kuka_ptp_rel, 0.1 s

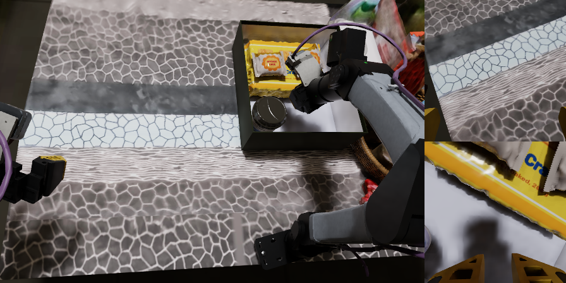R joints -19 88 60 -40 -4 -37, 331 -409 109, 39 -5 -92, 30 -94 17, 17. L joints -23 60 58 -45 8 8, 263 172 233, 57 -40 -72, -57 -82 1, 93. Camera 37 -17 730, 33 -21 -92, -25 -96 13

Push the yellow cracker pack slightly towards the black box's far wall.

R: PTP_REL {A1 -0.05, A2 0.45, A3 -1.75, A4 2.33, A5 -0.07, A6 1.13}
R: GRIP(10.7)
L: GRIP(93.0)
